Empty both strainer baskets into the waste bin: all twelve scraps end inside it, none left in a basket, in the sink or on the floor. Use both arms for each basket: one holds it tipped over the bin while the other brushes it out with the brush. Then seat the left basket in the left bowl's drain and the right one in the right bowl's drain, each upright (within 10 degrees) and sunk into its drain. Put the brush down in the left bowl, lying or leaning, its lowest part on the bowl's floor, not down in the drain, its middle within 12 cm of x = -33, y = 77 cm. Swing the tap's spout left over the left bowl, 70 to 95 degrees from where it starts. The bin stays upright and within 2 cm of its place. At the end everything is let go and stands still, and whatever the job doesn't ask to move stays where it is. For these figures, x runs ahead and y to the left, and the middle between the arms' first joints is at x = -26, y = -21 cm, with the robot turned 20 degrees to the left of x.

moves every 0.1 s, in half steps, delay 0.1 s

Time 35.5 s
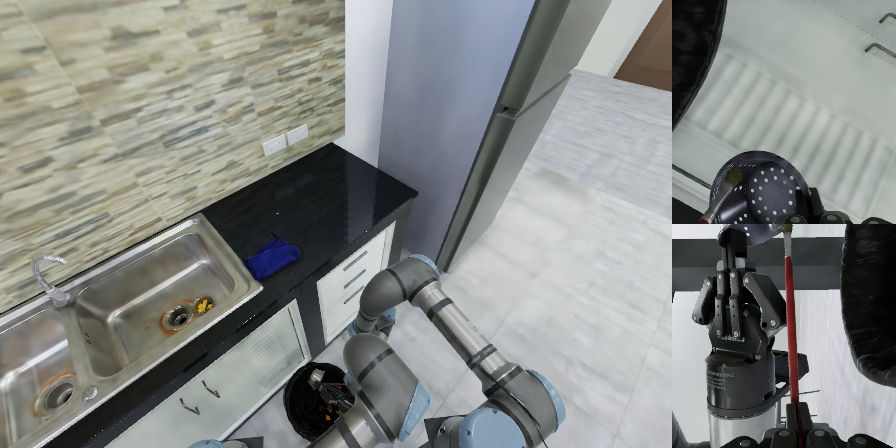C547 R510826336455500411501600500005 L466811334413500549473416452006

R533494488 L499500502495500493495
R535490494 L496498503490500484495
R537488499 L494498503485500476495
R538488502 L494498503484500471495
R538484504 L491494504481500467495
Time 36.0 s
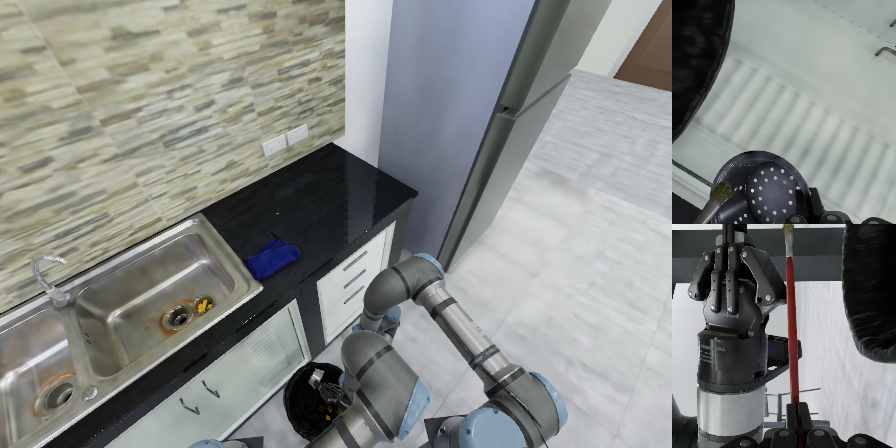C547 R515825334455500411501600499005 L465811334413509549467416456006

R538482504 L491492504481500467495
R537480506 L493490505481500467495
R531482505 L494492503484500474495
R529482506 L495490502486500475495
R525480504 L495490502487500477495
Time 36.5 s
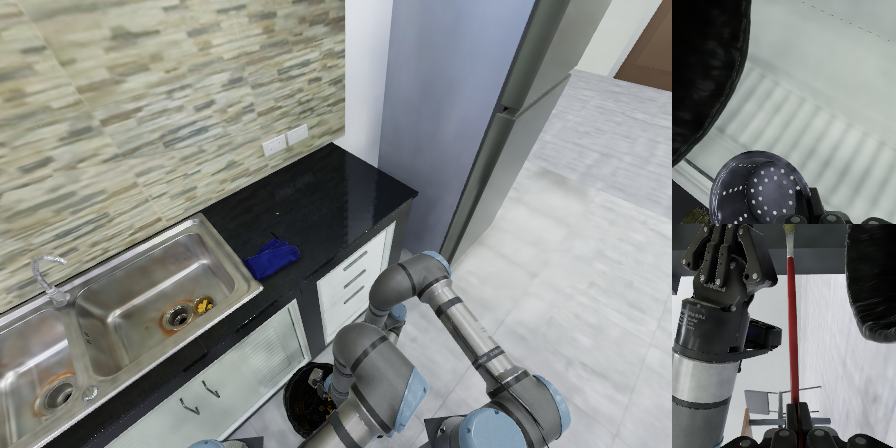C547 R521822335455500411501600499005 L464810335416527547454419464006

R524480506 L495490502489500478495
R522480505 L496490503490500481495
R520482504 L496490503490500481495
R519482503 L496492503490500484495
R514486503 L497494501493500487495
